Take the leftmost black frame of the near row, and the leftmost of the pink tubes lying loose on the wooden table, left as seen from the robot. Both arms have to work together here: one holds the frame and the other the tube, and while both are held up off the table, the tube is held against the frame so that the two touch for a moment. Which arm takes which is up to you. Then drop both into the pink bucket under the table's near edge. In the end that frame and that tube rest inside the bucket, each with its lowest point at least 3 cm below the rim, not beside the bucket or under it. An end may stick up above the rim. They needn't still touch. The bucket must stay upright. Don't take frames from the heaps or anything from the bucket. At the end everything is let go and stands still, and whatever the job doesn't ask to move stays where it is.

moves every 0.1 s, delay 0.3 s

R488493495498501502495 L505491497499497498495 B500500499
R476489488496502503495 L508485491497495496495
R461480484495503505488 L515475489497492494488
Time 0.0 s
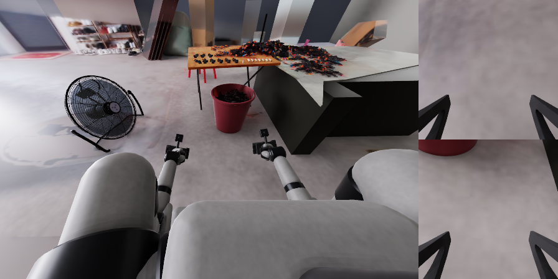C546 R585655385510563577598481502089e578605266 L451662381489568573598521496089e460605265

R452480480493504508491 L515473485496489493492
R449477478493505508487e457510494 L519472483496489491487e536510495
R450475478493505508492e450508496 L520471483496489491492e542509498
R449477479492505509488 L520472484496489491488
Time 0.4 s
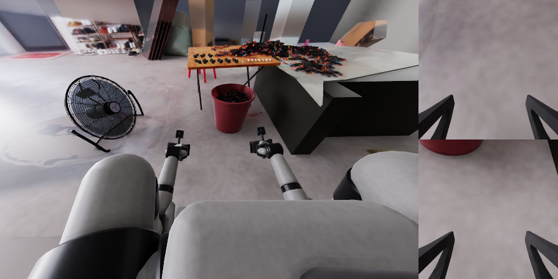C546 R576649380510568572599485501077e574607264 L456653379487570570599516502078e463607264

R453477480493505507492 L518473485495490492493
R465480485495504505491 L514478487496492493491
R481491492497502503500e477498500 L508490493498495496500e524499503
R498500496e491499500 L502502495e514500499
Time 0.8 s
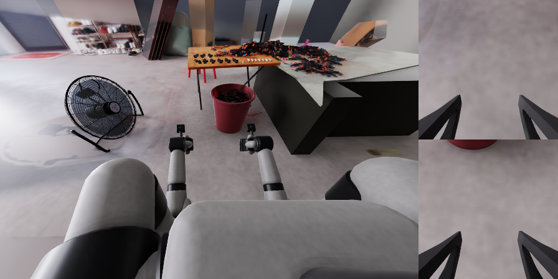C546 R556639372507576564600495496061e558609263 L463640373486575564599505516062e476609264

R489498493497501503500 L505500493498497497500
R488497494498501503500 L506498494498498497500
R492496498 L503498497
L500503497
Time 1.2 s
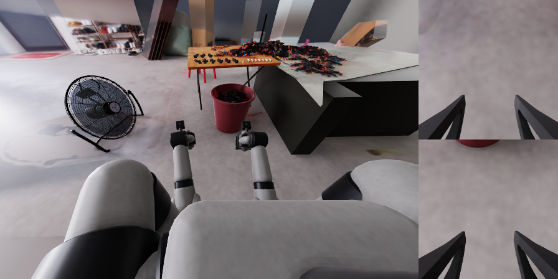C546 R549635369507579561600497493054e550609263 L466634371484577562597501523055e484609266

R500501498 L500503497
L500502497
L500502498
hold
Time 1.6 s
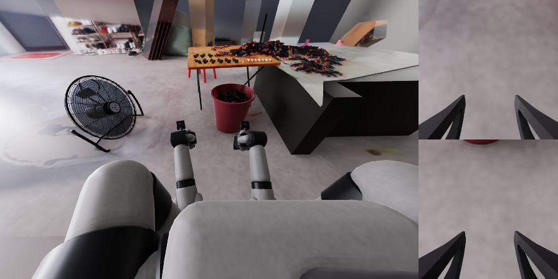C546 R547634368505579560600499493054e548609263 L467633370485578561597500524055e486609266

hold
hold
hold
hold
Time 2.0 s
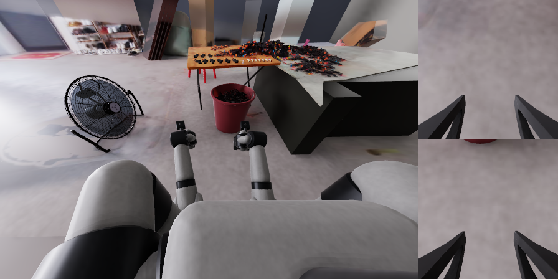C546 R547634368505580560600499492054e548608263 L467634370485578561597500524055e486608266

hold
R500493500e500493501 L500493500e499493500
R500486500e500486501 L500486500e499486500
R500480501e500480501 L499480500e499480500
R500477501e500477501 L499477500e499478500
R500477501e500477501 L499477500e500477500
R500477501e500477501 L499477500e500477500
R500477501e500477501 L500477501e499477500
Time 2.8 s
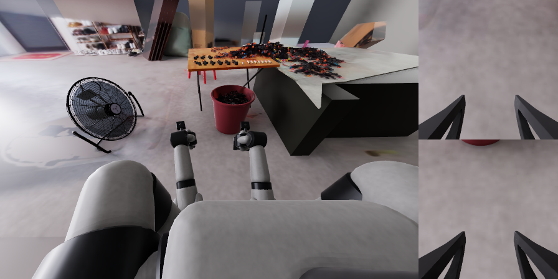C546 R547634367505580560600499492054e548609263 L467634370486578561597499524055e486609266

R500477500e500477501 L500477501e499477500
R500478500e500477501 L499477500e499477500
R500478501e500477501 L499477500e500477500
R500478500e500477501 L499477501e500477500
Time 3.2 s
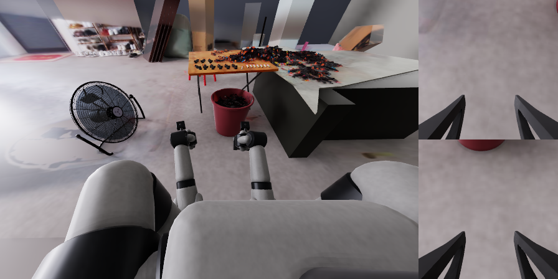C546 R546634367505580560600499492054e548609263 L467634370485578561597499524055e486609266

R500477500e500477501 L499477501e499478500
R500477500e500477501 L500478501e499478500
R500478500e500477501 L500478500e499478500
R501478501e500477501 L499477500e500477500
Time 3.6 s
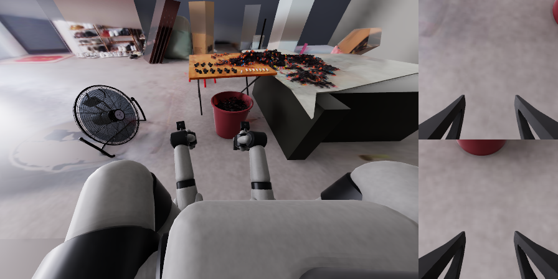C546 R546634367505580560600499492054e548609263 L467634370485578561597500524055e486609266

R501477501e500477501 L499477501e500477500
R500477500e500477501 L499477501e499477500
R499477500e500477501 L500477501e499478500
R500477501e500477501 L499477500e499478500
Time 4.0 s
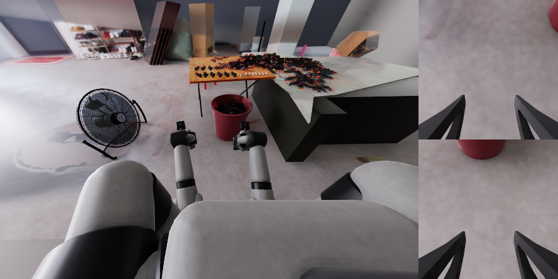C546 R546634368505580560600499492054e548609263 L467634370485578561597500524055e486609266

R500478501e500477501 L500478500e499478500
R500477501e500477501 L500477501e500477500
R500477500e500477501 L499477501e500477500
R500477500e500477501 L499477501e499477500
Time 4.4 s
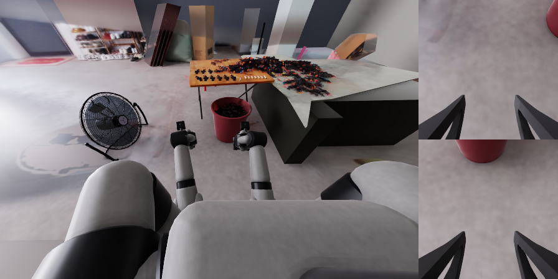C546 R546634368505580560600499492054e548609263 L467634370485578561597499524055e486609266

R500477501e500477501 L500477501e499477500
R501477501e500477501 L499477500e499477500
R500478500e500477501 L499477500e499478500
R500478500e500477501 L499478500e500478500
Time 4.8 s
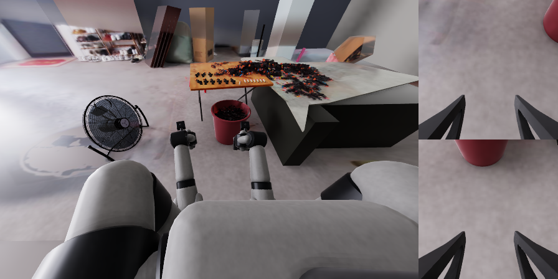C546 R546634368505580560600499492054e548609263 L467634370485578561597500524055e486609266

R500478500e501477501 L499477501e500477500
R500478500e501477501 L500477501e499477500
R500478500e500477501 L500477501e499477500
R501478500e500477501 L499477501e499478500
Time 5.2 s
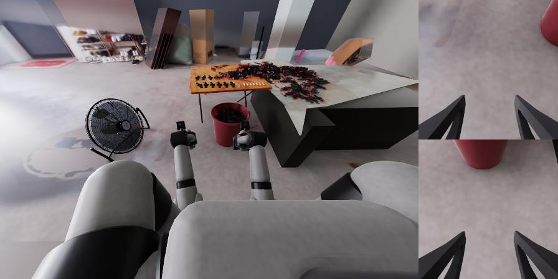C546 R546634368505580560600499492054e548609263 L467634370485578561597500524055e486609266

R501478500e500478501 L499477501e499478500
R500478500e500477501 L499478500e499478500
R500477501e501477501 L499478500e500477500
R501477500e501477501 L499477501e500477500
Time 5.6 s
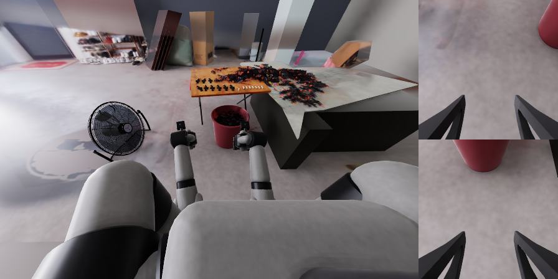C546 R546634368505580560600499492054e548609263 L467634370485578561597499524055e486609266

R501478500e500477501 L499477501e499477500
R501478500e500477501 L500477501e499477500
R500478500e501477501 L500477501e499477500
R500478500e500477501 L500477501e499477500
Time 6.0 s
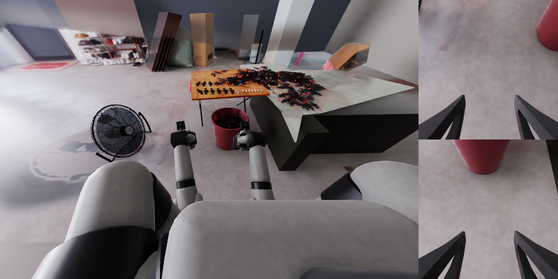C546 R546634368505580560600500492054e548609263 L467634370485578561597500524055e486609266

R501478500e500477501 L499477501e499478500
R500478500e501478501 L499477501e500478500
R501478500e500477501 L499477501e500478500
R501478500e500477501 L499477501e499477500
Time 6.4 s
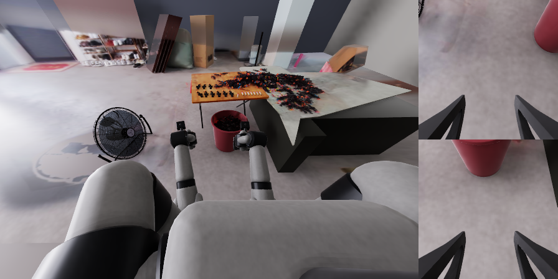C546 R546634368505580560600499492054e548609263 L467634370486578561597499524055e486609266

R500477501e501477501 L500477501e499477500
R500478500e501477501 L499477501e499477500
R500478500e500477501 L499477500e499477500
R500478500e500477501 L499477500e499477500
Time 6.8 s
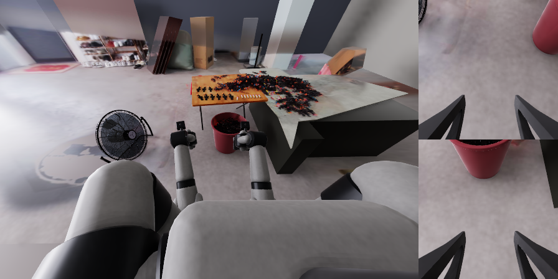C546 R546634368505580560600499492054e548609263 L467634370485578561597499524055e486609266

R500478500e501477501 L499477501e499477501
R500478500e501477501 L499477501e500478500
R500485500e500484501 L499485501e500485500
R500492500e500491501 L499491501e499492500
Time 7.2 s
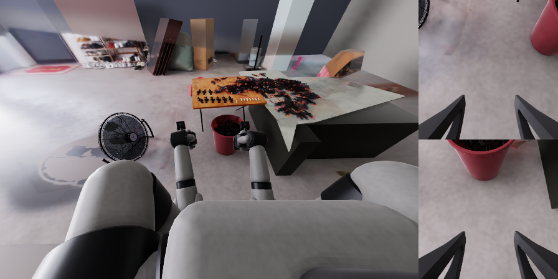C546 R546634368505580560600499492054e548609263 L467634370485578561597499524055e486609266

R501497500e501497501 L500496501e499497500
Re501498501 Le499498500
Re500498501 Le499499500
hold
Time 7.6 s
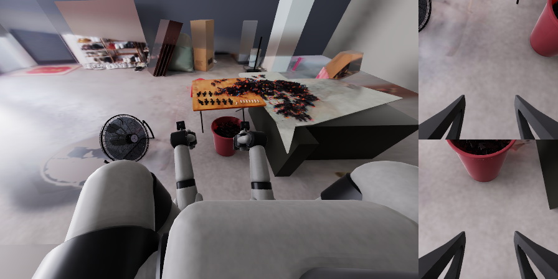C546 R546634368505580560600499492054e548609263 L467634370485578561597500524055e486609266

hold
hold
hold
hold
hold
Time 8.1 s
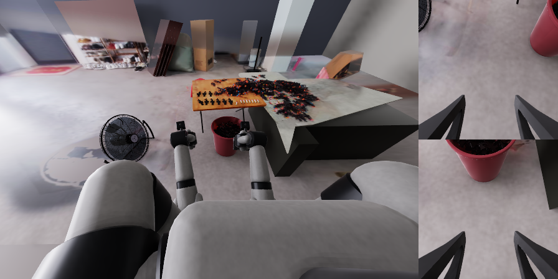C546 R546634368505580560600499492054e548609263 L467634370485578561597500524055e486609266

B505500499
B510500499
B515500498
B518500498
B519500498
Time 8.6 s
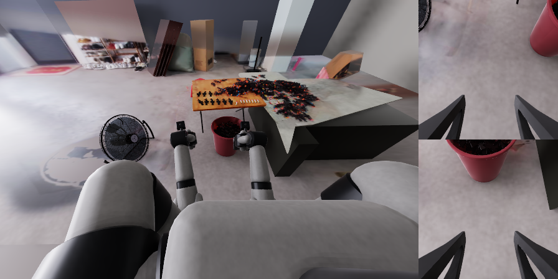C546 R547634368505580560600499492054e548609263 L467634370485578561597500524055e486609266

B519500498
B519499498
B519499499
B519499499
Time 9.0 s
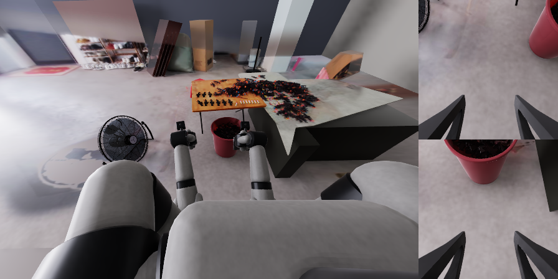C546 R547634368505580560600499492054e548609263 L467634370485578561597500524055e486609266

B519499499
B519499498
B519499498
B519499498
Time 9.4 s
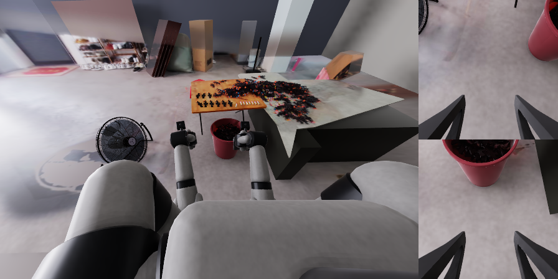C546 R547634368505580560600499492054e548609263 L467634370485578561597500524055e486609266

B519499498
B519499498
B519499499
B519499499
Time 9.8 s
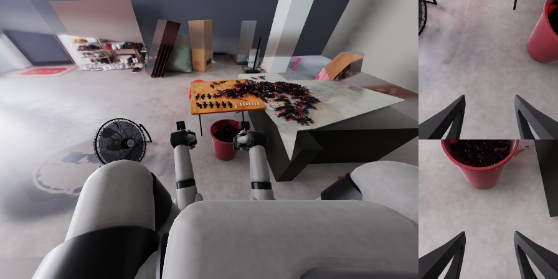C546 R547634368505580560600499492054e548609263 L467634370485578561597500524055e486609266

B520499499
B520498498
B520498498
B519498498
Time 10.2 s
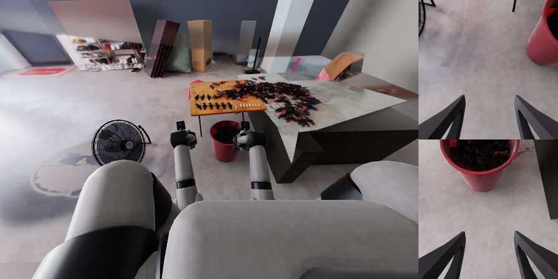C546 R547634368505580560600499492054e548609263 L467634370485578561597500524055e486609266

B519498498
B519499498
B519499499
B519499499
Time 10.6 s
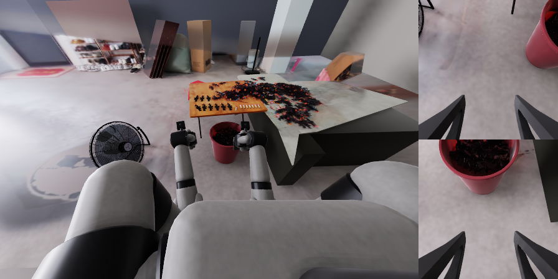C546 R547634368505580560600499492054e548609263 L467634370485578561597500524055e486609266

B519499498
B519498498
B519498498
B520498499
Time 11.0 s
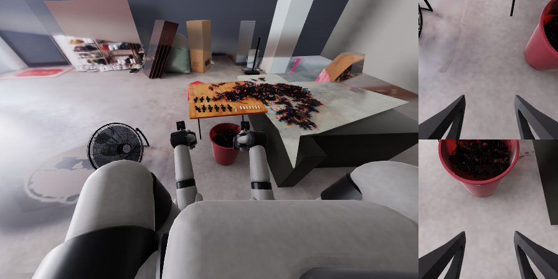C546 R547634368505580560600499492054e548609263 L467634370485578561597500524055e486609266

B520498499
B520499499
B519499498
B519499498
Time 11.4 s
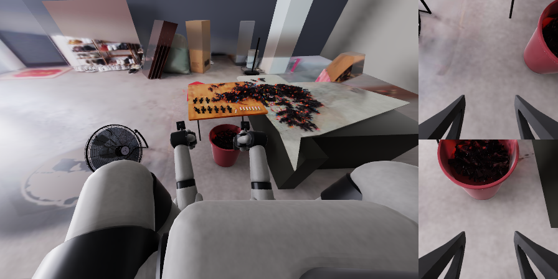C546 R547634368505580560600499492054e548609263 L467634370485578561597500524055e486609266

B519499498
B519498498
B519498498
B519498498
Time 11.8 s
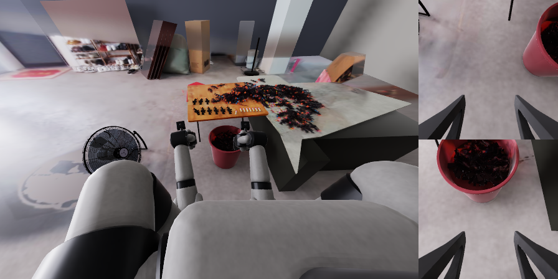C546 R547634368505580560600499492054e548609263 L467634370485578561597500524055e486609266

B519498499
B519499499
B519499499
B519499498
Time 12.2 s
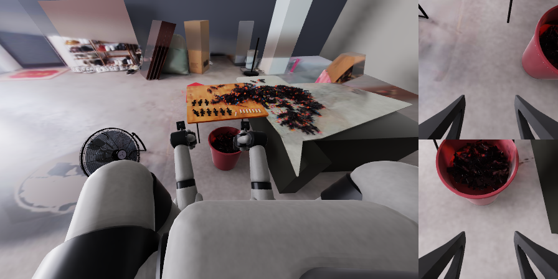C546 R547634368505580560600499492054e548609263 L467634370485578561597500524055e486609266

B520498498
B520498498
B520498498
B519498499
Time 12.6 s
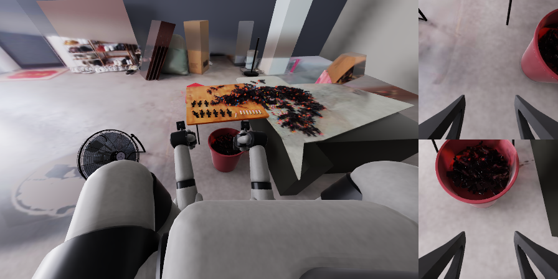C546 R547634368505580560600499492054e548609263 L467634370485578561597500524055e486609266

B519499499
B519499498
B519499498
B519499498
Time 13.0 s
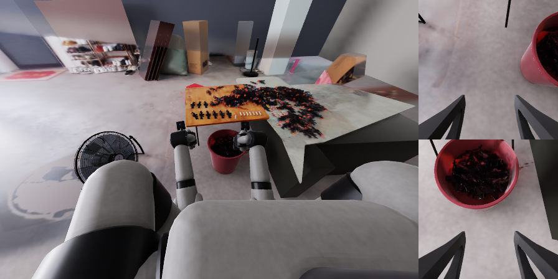C546 R547634368505580560600499492054e548609263 L467634370485578561597500524055e486609266

B519498498
B519498499
B519498499
B520498499
